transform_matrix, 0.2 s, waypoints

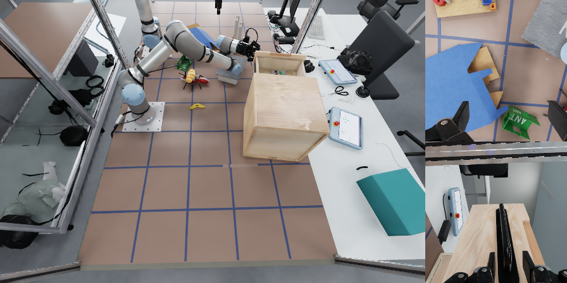R 783 -77 254, 87 -49 0, 1 0 100, 35. L 500 265 347, -3 -4 -100, 11 -99 3, 89. Camera 421 -1124 993, 3 49 -87, 100 -3 2
right matrix: 0.493 0.007 0.870 0.783 0.870 0.004 -0.493 -0.077 -0.007 1.000 -0.004 0.254; gripper: 0.035
left matrix: 0.994 0.106 -0.029 0.500 0.105 -0.994 -0.038 0.265 -0.033 0.035 -0.999 0.347; gripper: 0.089

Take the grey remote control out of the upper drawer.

right matrix: 0.491 0.008 0.871 0.779 0.871 0.006 -0.491 -0.074 -0.009 1.000 -0.004 0.253; gripper: 0.036
